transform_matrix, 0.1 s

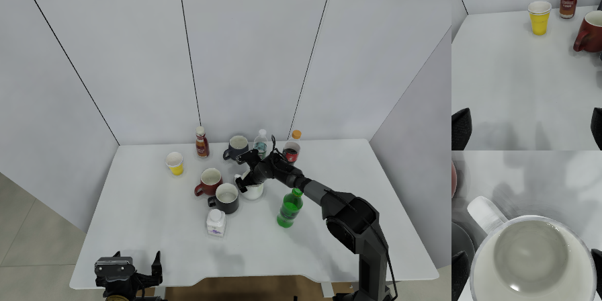R 407 -26 72, 31 19 -93, 49 -87 -1, 100. L 109 311 188, 85 3 -53, 0 -100 -6, 100. Camera -63 68 844, 63 0 -78, -2 -100 -2
right matrix: 0.811 0.494 0.313 0.407 0.458 -0.869 0.186 -0.026 0.364 -0.007 -0.931 0.072; gripper: 0.100
left matrix: 0.527 -0.004 0.850 0.109 -0.057 -0.998 0.031 0.311 0.848 -0.065 -0.526 0.188; gripper: 0.100

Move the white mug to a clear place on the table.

right matrix: 0.812 0.492 0.313 0.407 0.459 -0.870 0.178 -0.028 0.360 -0.001 -0.933 0.067; gripper: 0.076
